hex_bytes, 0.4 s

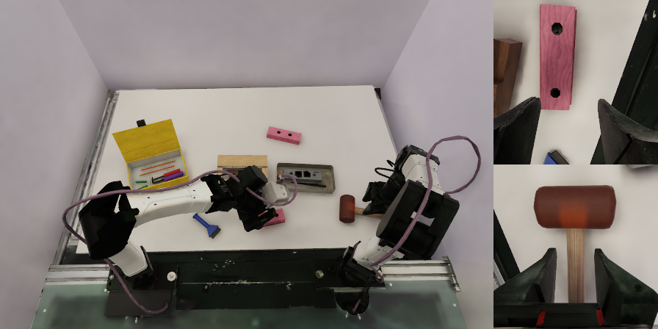R 382 877 380, -2 100 -9, 20 9 98, 45. L 28 857 337, 55 83 11, 27 -6 -96, 61. Camera 944, 0 85 52, 100 0 0

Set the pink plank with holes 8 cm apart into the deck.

8008008008008008008107D07E285180C82A81354B
